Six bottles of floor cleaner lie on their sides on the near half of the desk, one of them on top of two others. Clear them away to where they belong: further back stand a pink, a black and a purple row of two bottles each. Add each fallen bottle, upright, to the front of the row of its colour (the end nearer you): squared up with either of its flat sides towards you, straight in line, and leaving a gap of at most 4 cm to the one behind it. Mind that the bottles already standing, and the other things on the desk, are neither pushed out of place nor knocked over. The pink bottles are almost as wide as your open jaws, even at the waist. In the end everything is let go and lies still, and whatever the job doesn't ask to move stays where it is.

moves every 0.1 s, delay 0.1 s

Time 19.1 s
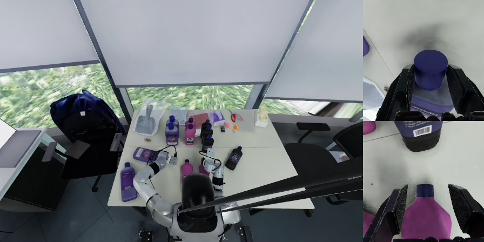C550 R543739365510578562597506477052e548721303 L471741368496595532479530407038e452686314

L507457523497488477490
L507458524498487478490
L508459524498487478490
L507458523499487477490
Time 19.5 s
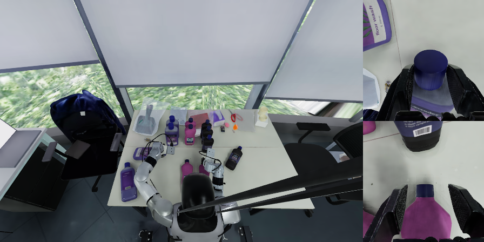C550 R543739365510578562597506477052e548721303 L471729375512595527501528404038e454682316

L506459522501487477490
L504460520502487477490
L503461517503487477490
L503461514503487477490
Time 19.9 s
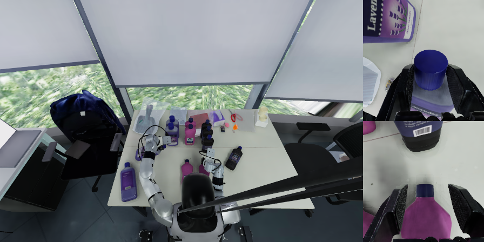C550 R543739365510578562597506477052e548721303 L469718382529590531524525406038e460680320

L504462511504488477490
L505464509506489477490
L502465505507488477490
L504465503507488477490
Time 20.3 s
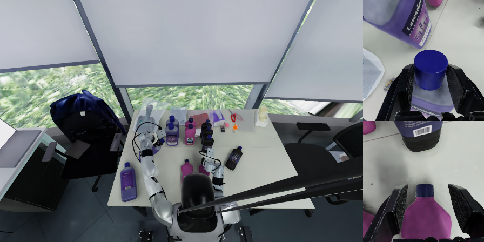C550 R543739365510578562597506477052e548721303 L466709385543580542546521414038e460677319

L508467498508489478490
L513466496509491477490
L513465491511492478490
L518464489512493477490
